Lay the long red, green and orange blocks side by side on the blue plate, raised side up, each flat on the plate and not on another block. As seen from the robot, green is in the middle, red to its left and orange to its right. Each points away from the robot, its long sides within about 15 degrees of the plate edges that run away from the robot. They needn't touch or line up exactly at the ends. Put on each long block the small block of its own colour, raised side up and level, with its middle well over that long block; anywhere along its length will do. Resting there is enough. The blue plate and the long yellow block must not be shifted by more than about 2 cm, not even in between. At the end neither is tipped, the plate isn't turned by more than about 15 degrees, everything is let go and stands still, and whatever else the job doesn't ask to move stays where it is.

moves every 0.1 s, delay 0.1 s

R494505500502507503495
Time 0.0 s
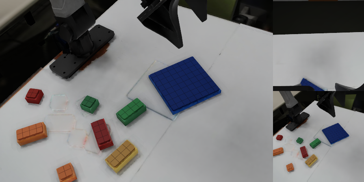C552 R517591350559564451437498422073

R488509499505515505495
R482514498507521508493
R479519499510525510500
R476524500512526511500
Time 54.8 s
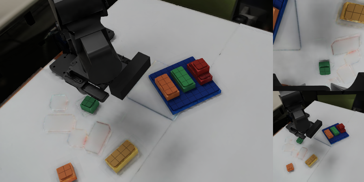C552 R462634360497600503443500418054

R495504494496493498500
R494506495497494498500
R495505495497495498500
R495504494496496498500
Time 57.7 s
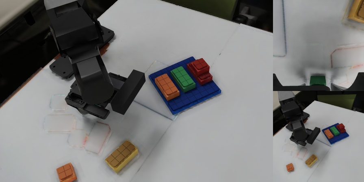C552 R458650358499600498452498412054

R500503501502500500495
R500503501502500500490
R500502501501500500490
R500500500500500500490
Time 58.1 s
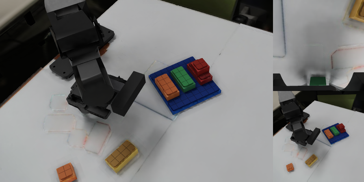C552 R458650358499600499452499412039

R500499500500500500490
R500499500500500500490
R500499500500500500490
R500499500500500500490
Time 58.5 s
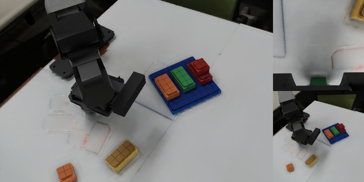C552 R458651358499600499452499412029

R500499500500500500495
R500499500500500500490
R500500500500500500495
R500500500500500500495
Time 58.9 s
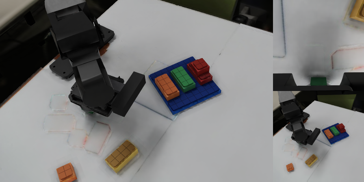C552 R458651358499600499452499412028

R500487500500500500495
R500474500500500500505
R505456500499504500500
R510443500498507500500
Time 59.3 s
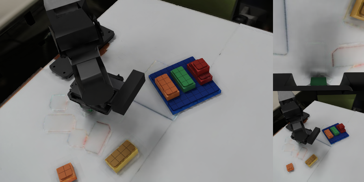C552 R458647359499600500452500412028

R521450505499511500500
R530463514502514501500
R534475521504516502500
R536483522505518502500
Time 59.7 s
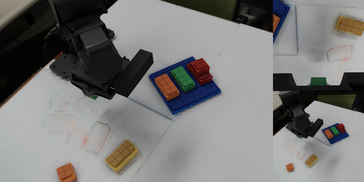C552 R466633357501600495447496415028

R539488518504519502500
R541492515503520502500
R543495514502520501500
R544496513501521501500
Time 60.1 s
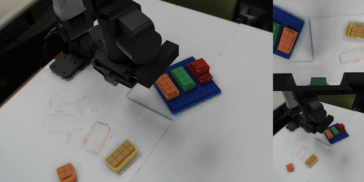C552 R478629361499600498437498422028

R545497512500521501500
R546498512500521501500
R547499511500520500500
R546500511500520500500
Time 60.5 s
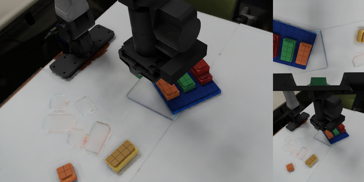C552 R492629365498600499426498433028

R546503511500520500500
R545507511500520501500
R541508510500518501500
R533514507500516500500
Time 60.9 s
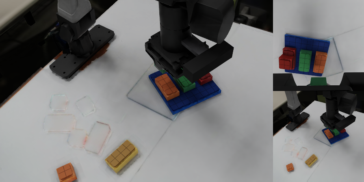C552 R506631368497600500417497444028

R525517504499514499500
R520519502499512499500
R516517501499510499500
R511518502499507500500
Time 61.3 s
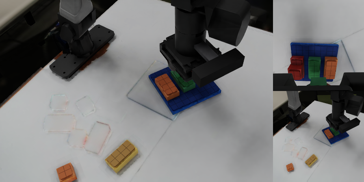C552 R512635369496600500411497454028

R506517502499504500500
R504517502
R503516502
R504515501
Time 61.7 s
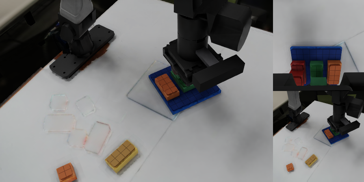C552 R513638369497600499410497457028

R503515502
R503514502
R502511502
R502509502
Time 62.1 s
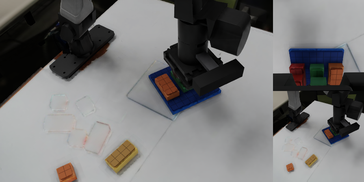C552 R514641369497600499410497457028

R502507502
R501506502
R501506502
R501506503
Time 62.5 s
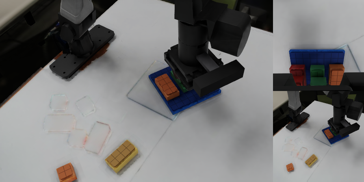C552 R514641369498600499410498457028

R501506502
R500504501
hold
hold
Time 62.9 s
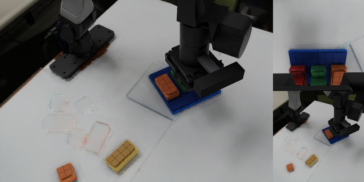C552 R514643370497600500409497458028

hold
hold
R499499500500500500514
R499499500500500500513
R499499500500500500510
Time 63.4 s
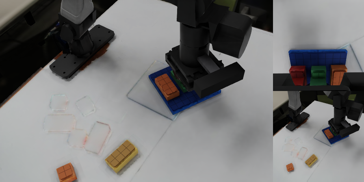C552 R514643369497600499409497458037

hold
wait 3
R500483500
R500466500
R491460491
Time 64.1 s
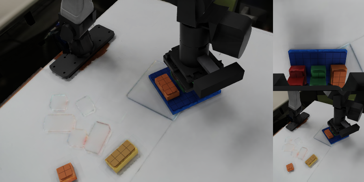C552 R514642370496600500409496458040

R482459481
R474465478
R467474475
R466482474
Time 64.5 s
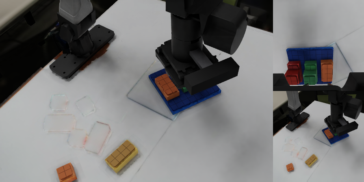C552 R509634364496600500408497461040

R466486472499496499500
R477488480499496498500
R476490480499495498514
R473491479499495499514
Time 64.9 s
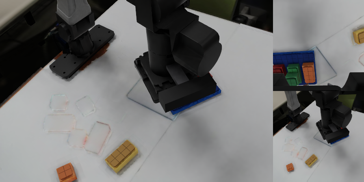C552 R499632356496600501407497463044

R468491474499495499507
R475491480498496499500
R476491479498495498500
R475491477498495498500
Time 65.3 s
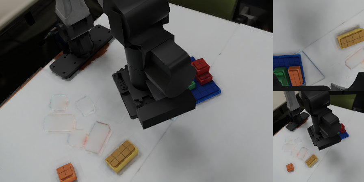C552 R491632349496600501407497463053

R469491472498496498500
R477491477498497498500
R478492476498496498500
R477494475499494499500
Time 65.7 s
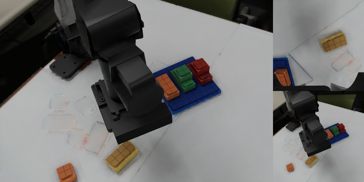C552 R481631343497600500407497463053

R471495470500495499500
R477497476500496499500
R477498477500496500500
R476498477500495500500
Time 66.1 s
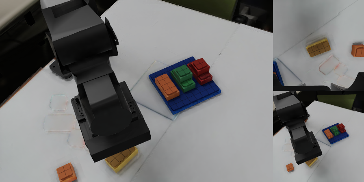C552 R473630335497600500407498463053

R471497470500496499500
R465499467500497499500
R464501468500496500500
R468502471501495500500
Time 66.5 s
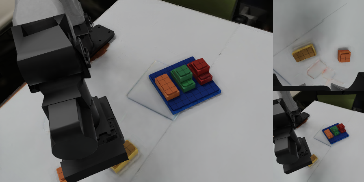C552 R464631327498600500407498463053

R472505474501495500500
R476507478500495500500
R480507482500496500500
R484506484500496499500
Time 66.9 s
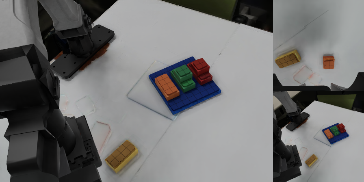C552 R455633320498600501407498462053

R489507485499496499500
R492508488499497499500
R495508490499497499500
R497509490
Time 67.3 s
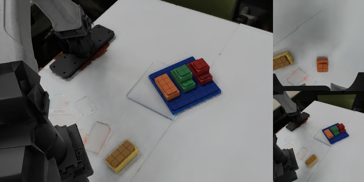C552 R451635317498600502408499461053

R497510490
R496510491
R496510492
R497508494
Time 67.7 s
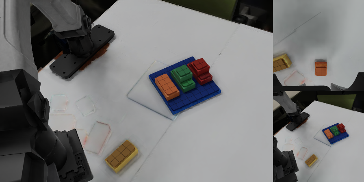C552 R451637316498600501408498460053

R498507496
R499506497
R499506498
R499506499
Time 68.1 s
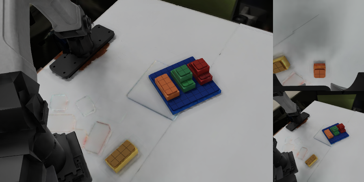C552 R450638315498600500408498460053

R499505499
R499504499
R499503499
hold
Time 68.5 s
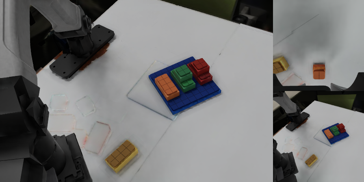C552 R450639315498600501409498459053

hold
hold
hold
R500509501
R498520501
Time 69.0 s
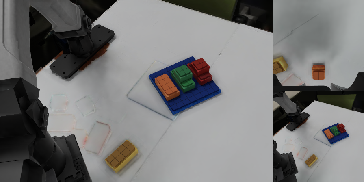C552 R450640314498600500409498459053

R498526501
R499527499
R500522496
R501518494497501500500
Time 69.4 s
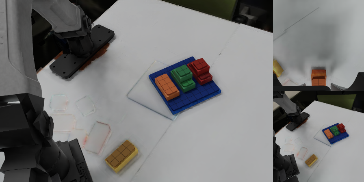C552 R449647316498600503409499459053

R501510494497501500500
R501505495
R501501497
hold
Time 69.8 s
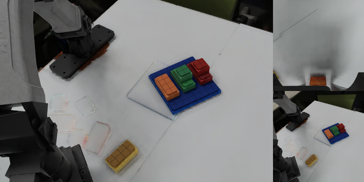C552 R449651315498600501409499459053

R501500500500501500495
R501500501500501500495
R500500501500501500490
R500500500500500500490
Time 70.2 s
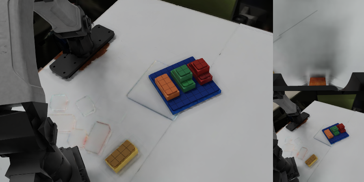C552 R449651315498600500409499459045

R500499500500500500490
R501499500500500500490
R500499500500500500490
R500499500500500500490
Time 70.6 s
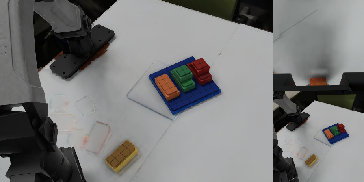C552 R449651315498600500409499459029

R500499500500500500490
R500499500500500500495
R500499500500500500495
R500486500500500500495
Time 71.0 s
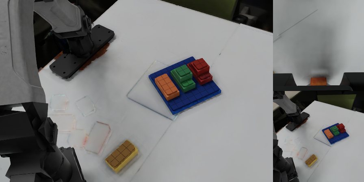C552 R449651315498600500409499459028

R500472500500500500505
R505454503
R510440506
R520444517
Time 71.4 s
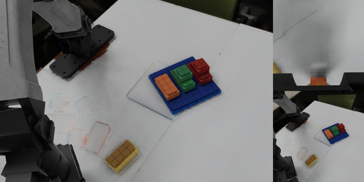C552 R449646315498600502409499459028

R528451526
R534463533
R524478528
R523486530
